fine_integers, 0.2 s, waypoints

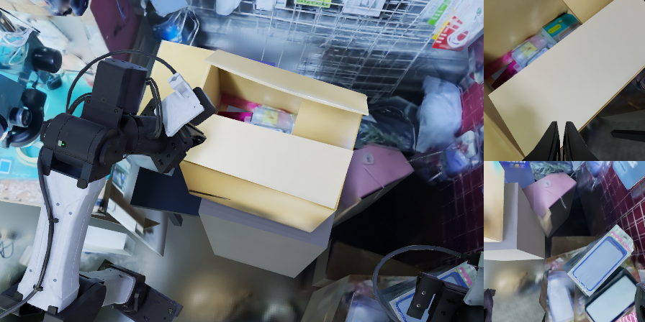R 272 -269 358, 55 12 -82, 21 -98 0, 98. L 290 196 371, 56 -40 -73, -49 -86 9, 6. Camera 69 -15 1054, 30 17 -94, 49 -87 0
27191,-26856,35842,-29239,-3056,-9090,9820,29043,19561,37125,26113,-6428,9959,640

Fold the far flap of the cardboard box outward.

27191,-26856,35842,-29250,-3035,-9104,9820,29387,29145,35606,28067,-1267,8970,551
